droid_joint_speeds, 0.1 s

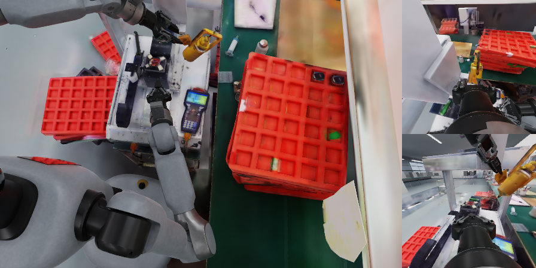R joints -75 63 6 118 24 -31 9, 508 -83 163, 86 35 -37, 38 -93 -1, 0. L joints -37 -75 85 -67 -92 32 26, 619 -157 311, 22 -64 -74, -95 -32 0, 37. Camera 68 -357 1116, 27 5 -96, 24 -97 1

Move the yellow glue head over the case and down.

[0.00, 0.00, 0.00, 0.00, 0.00, 0.00, 0.00, 1.00, -0.08, -0.14, 0.25, 0.05, -0.19, -0.15, -0.02, 0.65]
